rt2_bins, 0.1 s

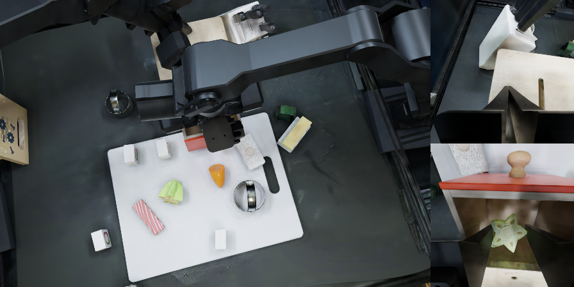R 103 -57 78, 22 -6 -97, -1 100 -7, 42. L 257 -48 123, 4 -61 -79, -99 -12 4, 0. Camera -119 -11 704, 23 -6 -97, -25 -97 0

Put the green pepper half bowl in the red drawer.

0 129 127 127 128 128 128 144 128 128 129 128 128 128 255
